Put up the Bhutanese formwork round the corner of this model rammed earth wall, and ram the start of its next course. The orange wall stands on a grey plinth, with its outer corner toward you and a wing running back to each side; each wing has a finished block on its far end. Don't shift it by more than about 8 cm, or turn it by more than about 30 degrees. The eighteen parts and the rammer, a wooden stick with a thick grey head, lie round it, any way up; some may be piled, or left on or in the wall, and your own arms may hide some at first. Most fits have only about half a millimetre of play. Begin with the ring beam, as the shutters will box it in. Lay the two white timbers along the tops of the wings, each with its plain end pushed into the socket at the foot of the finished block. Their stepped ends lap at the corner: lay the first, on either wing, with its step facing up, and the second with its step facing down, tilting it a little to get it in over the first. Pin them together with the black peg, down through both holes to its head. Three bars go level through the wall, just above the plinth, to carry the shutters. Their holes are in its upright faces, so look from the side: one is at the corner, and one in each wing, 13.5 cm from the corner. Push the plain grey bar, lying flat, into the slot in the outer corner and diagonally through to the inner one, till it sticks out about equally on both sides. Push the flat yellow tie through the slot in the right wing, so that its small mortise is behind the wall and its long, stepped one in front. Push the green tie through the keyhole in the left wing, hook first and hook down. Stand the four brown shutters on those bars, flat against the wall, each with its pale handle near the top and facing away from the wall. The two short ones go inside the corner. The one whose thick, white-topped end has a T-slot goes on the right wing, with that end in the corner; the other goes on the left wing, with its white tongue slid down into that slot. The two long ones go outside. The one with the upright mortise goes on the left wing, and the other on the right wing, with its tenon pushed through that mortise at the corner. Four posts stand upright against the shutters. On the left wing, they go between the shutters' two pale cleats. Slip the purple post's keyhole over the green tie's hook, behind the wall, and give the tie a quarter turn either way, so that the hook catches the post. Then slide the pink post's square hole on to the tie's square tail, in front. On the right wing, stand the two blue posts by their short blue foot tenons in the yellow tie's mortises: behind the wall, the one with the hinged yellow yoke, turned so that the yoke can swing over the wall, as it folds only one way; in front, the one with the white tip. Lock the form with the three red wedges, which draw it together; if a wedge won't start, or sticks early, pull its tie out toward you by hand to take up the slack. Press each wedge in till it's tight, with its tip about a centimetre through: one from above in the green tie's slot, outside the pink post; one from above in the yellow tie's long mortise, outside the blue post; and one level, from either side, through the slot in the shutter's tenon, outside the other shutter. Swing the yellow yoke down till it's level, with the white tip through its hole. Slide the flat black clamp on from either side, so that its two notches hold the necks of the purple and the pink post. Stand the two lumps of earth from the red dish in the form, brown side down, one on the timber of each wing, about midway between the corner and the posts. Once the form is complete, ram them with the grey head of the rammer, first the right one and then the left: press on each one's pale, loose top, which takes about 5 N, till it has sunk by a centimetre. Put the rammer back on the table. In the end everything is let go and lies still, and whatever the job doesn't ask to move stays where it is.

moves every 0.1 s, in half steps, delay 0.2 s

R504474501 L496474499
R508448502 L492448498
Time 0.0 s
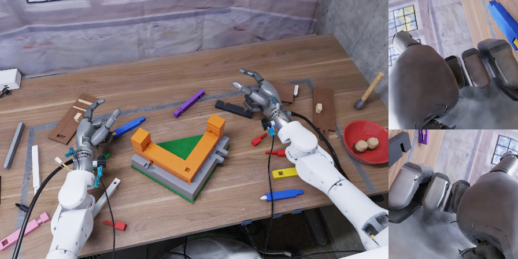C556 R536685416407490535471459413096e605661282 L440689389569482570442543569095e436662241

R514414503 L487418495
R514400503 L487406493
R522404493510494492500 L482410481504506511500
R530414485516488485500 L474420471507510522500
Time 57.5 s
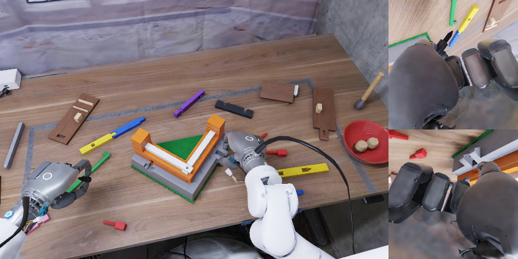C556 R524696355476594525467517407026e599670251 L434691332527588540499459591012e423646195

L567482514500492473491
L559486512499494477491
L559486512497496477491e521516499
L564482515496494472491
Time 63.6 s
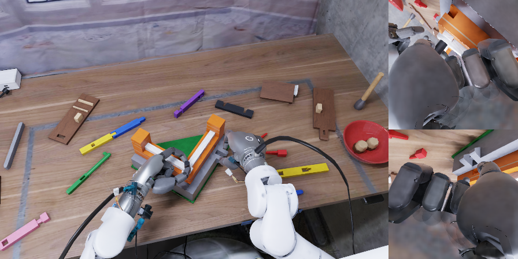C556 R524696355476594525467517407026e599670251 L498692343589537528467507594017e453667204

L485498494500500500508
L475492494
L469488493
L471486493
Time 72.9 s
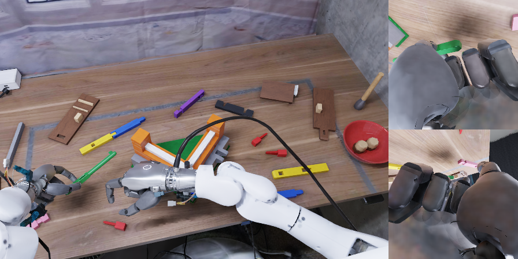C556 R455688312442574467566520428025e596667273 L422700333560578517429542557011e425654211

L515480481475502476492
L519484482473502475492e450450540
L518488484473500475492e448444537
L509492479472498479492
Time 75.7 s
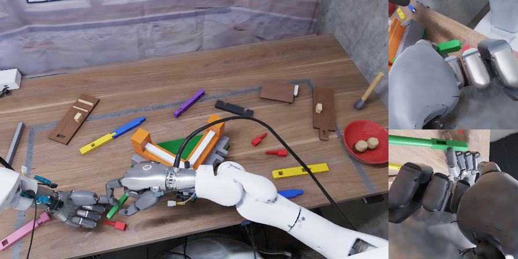C556 R455688312442574467566520428025e596667273 L451707320600507496493599490011e408635243

L506500518503498505492
L513498522
L517498523
L515498524e499490522
L511498521e497488520
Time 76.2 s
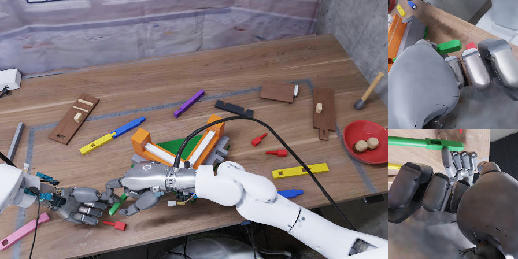C556 R455688312442574467566520428025e596667273 L452707323600509497491599491011e409635244

L502500517
L505498515
L509500514
L509500514
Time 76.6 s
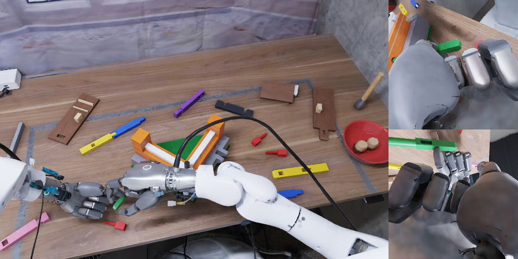C556 R455688312442574467566520428025e596667273 L454707327600509497491599491011e409635248

L506500512
L503500507
L499502504e495490505
Le495490503
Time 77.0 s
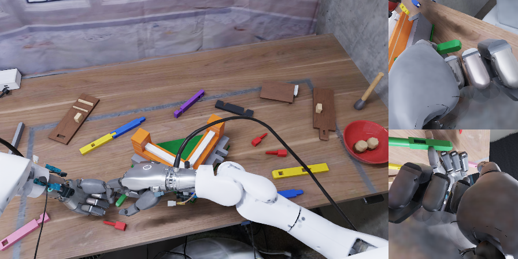C556 R455688312442574467566520428025e596667273 L455707329600509497491599491011e410635250

hold
hold
hold
hold
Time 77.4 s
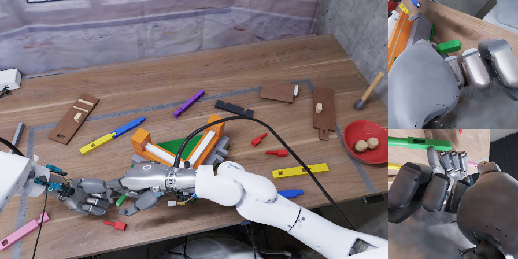C556 R455688312442574467566520428025e596667273 L455707329600509497491599491011e410634250

L504500509
L510498517
L513498522
L515498522
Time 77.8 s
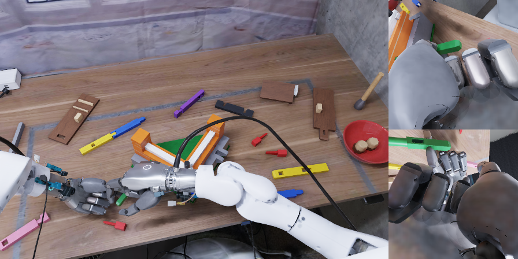C556 R455688312442574467566520428025e596667273 L456707330600509497491599491011e410634251

L514498520
L509498512
L508498510e498490510
L509498512e497488512
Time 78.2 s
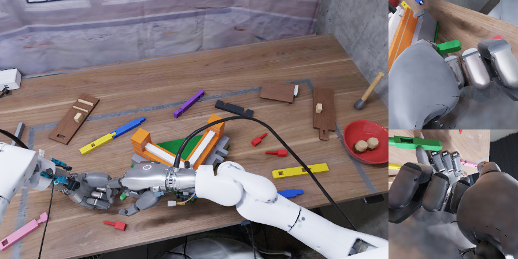C556 R455688312442574467566520428025e596667273 L458707333600509497491599491011e411634254

L507498512
L509498514
L507498512
L505498505
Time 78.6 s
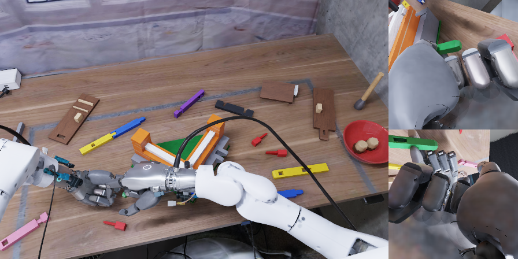C556 R455688312442574467566520428025e596667273 L459707336600509497491599491011e412633257

L503498503
L503498503
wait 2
L505498503502498500493
L507498506
L511498513
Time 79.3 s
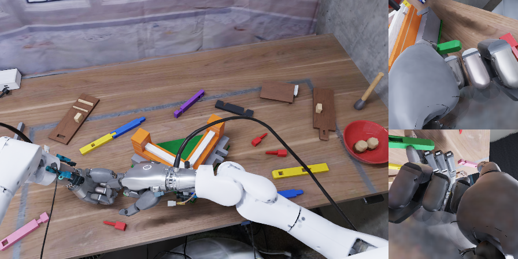C556 R455688312442574467566520428025e596667273 L460707337600509498490599491011e412633258

L515498522
L518498527
L517498524
L515498522e505488524
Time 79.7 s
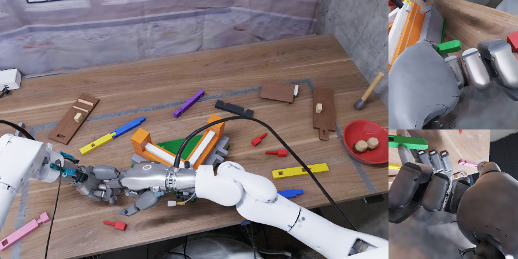C556 R455688312442574467566520428025e596667273 L462707340600510498490599491011e413634260

L511498513e498486516
L506498510
L506498510
L509498512
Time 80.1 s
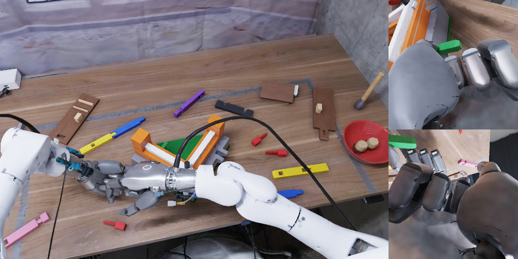C556 R455688312442574467566520428025e596667273 L464707343600510498490599491011e415633264

L509498514
L509498512
L506498508
L503498503e497490503
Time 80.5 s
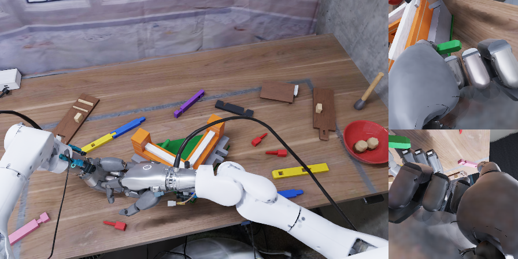C556 R455688312442574467566520428025e596667273 L465707345600510498490599491011e416632266

Le495490503
hold
hold
hold
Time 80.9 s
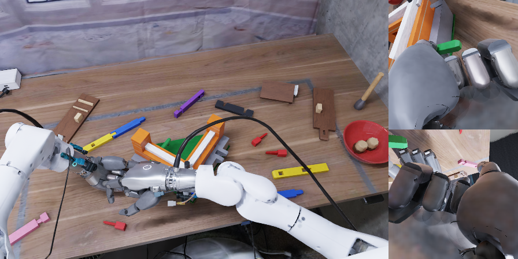C556 R455688312442574467566520428025e596667273 L466707346600510498490599491011e416631267

hold
L500498500498498500514
L502498500
L501500502500500500505
hold
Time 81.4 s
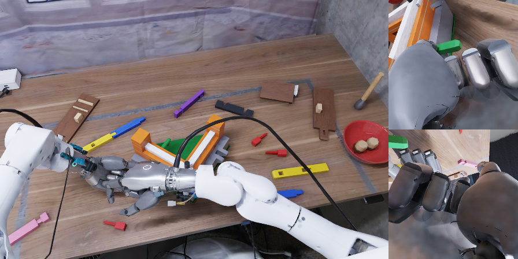C556 R455688312442574467566520428025e596667273 L466707346600509499490599491014e416631267

hold
hold
hold
L497500497500500500515
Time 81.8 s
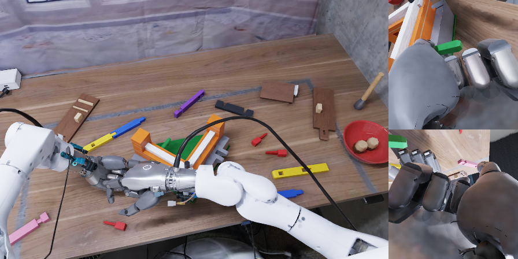C556 R455688312442574467566520428025e596667273 L466707346600509499491599491018e416631267

L493500494500500500515
L483500494500500500507
L476500496
L467500499
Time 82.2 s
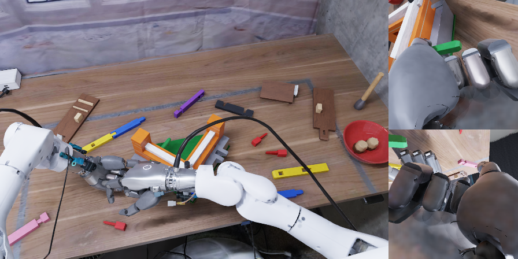C556 R455688312442574467566520428025e596667273 L465706346600509499491599491029e415631267

L467498502e488476506
L469498501e490478506
L473500502
L481498502
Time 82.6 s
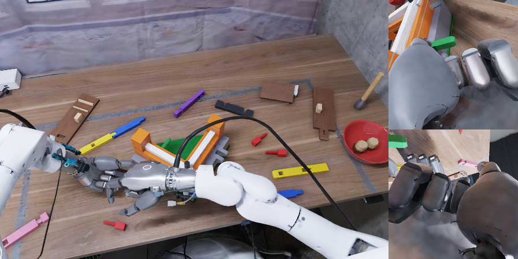C556 R455688312442574467566520428025e596667273 L461706345600508499492599491030e414628267

L485498501
L482498500
L482498500
L481500502
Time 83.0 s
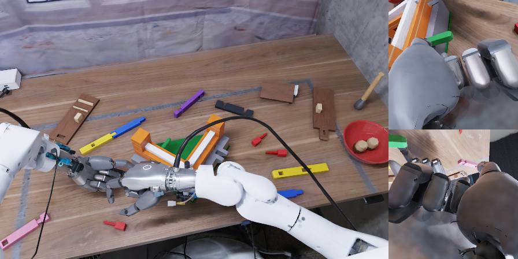C556 R455688312442574467566520428025e596667273 L457706346600509499491599491030e414627268

L485500501
L492500500
hold
hold
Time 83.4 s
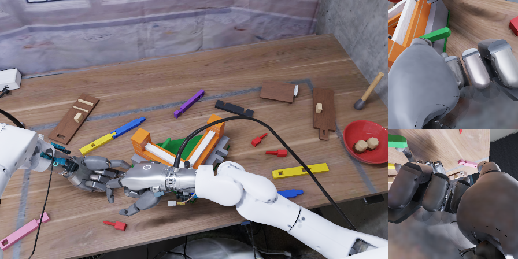C556 R455688312442574467566520428025e596667273 L454706346600509499491599491030e413626268

hold
R518484494493498504500 L475490500502500509500
R534470487485496511500 L452478501506502518500
R550468487482498514500 L436472503509502523492
R557472485482498516500 L429474504511502525492
R548480487487498513500 L442482503510500521500
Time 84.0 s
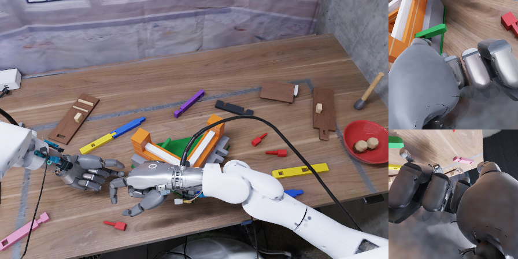C556 R459684310438568461567519428025e599666272 L448704345598517498483598493029e411623266

R550482487487500513500 L442482503510500521500
R556478482481502518500 L436484500511500525500
R553484484484502517500 L438486500511498523500
R554488482484504517500 L438486500511498523500
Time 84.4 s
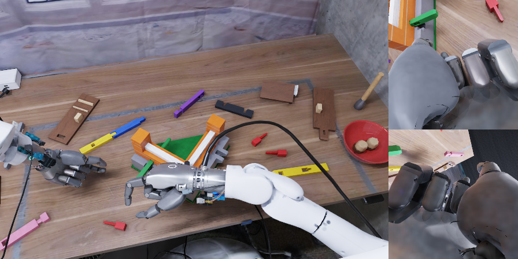C556 R469679307432556453565518427025e608665267 L435701346594533500467594500025e406619261

R560486481481506518500 L433490497511496525500
R554492482484504515500 L441490498509498523500
R555494484486506517500 L443492497509496523500e485476470
R560488481485510521500 L437494498511494525500e483478465
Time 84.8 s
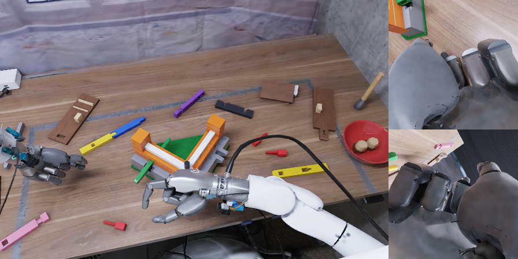C556 R479674303424540449561518423025e616663259 L422698347587549505451587506025e402615255

R552498481484508515500 L441492498509496523500
R554498480486510515500 L443492499511496523500
R562494482485512519500 L439496498513494526500
R550502481488510516500e523484464 L448498496510494521500
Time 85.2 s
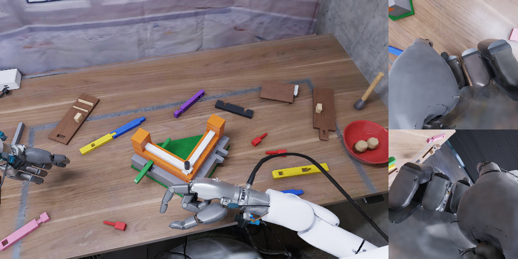C556 R490671299417524450554518418025e621660250 L410697347577562512437577510025e400611249

R545506484489510512500 L449498496507492522500
R548502480491512514500 L441498498510492527500
R539506484491510510500 L453498497508494520500
R527516488494508509500 L452502495508492520500
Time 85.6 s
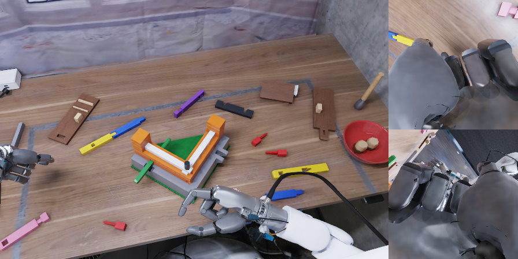C556 R500669296411509456545518413025e625658243 L398696348564574521424563512025e398610244

R527518490496508509500 L441502498511490525500
R520520492495506505500 L454502495508492520500
R509512496 L456506496506490520500
L444504501508488527500
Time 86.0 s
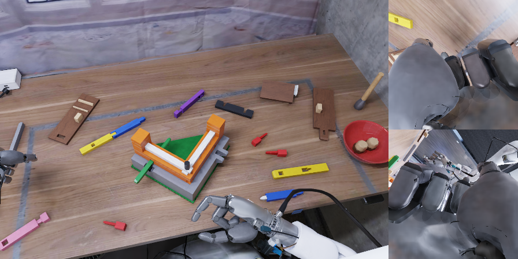C556 R506671294408501461539518410025e625657238 L386695348550581530414549510025e398610240

L459504499506492518500
L462508497506492518500
L442508501510488527500
L463510500506492518500e507528496
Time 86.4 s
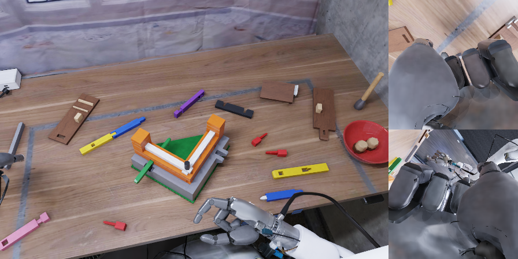C556 R506672293408501461538517409025e625657237 L375695349534586538406535506025e398611238

L467518500504490517500e510538502
L452518503507486522500
L467520499504490517500
L475520500503492513500
